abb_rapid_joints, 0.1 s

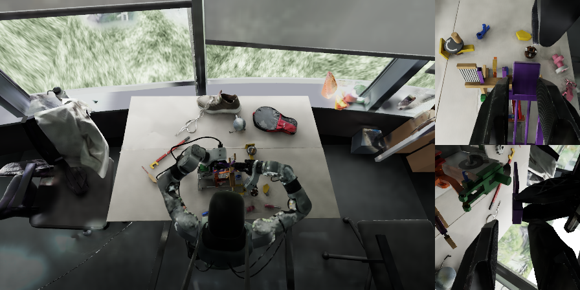R joints -75 -71 38 -3 9 -44 53, 270 -34 267, 19 83 -53, -3 55 84, 25. L joints -88 52 -30 -7 -38 71 -71, 278 11 253, 4 -75 -66, -100 -7 2, 21. Camera -92 37 1154, 46 1 -89, 7 -100 2
T_ROB_R: MoveAbsJ [-75.2,-70.7,37.9,-3.4,9.1,-44.1,53.4], vmax, fine, tool0;
T_ROB_R: g_MoveTo 25.3;
T_ROB_L: MoveAbsJ [-88.1,51.5,-30.1,-6.5,-38.5,70.8,-70.7], vmax, fine, tool0;
T_ROB_L: g_MoveTo 21.2;

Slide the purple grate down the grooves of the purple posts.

T_ROB_R: MoveAbsJ [-75.6,-70.3,38.1,-3.7,8.9,-43.2,53.3], vmax, fine, tool0;
T_ROB_L: g_MoveTo 0.0;
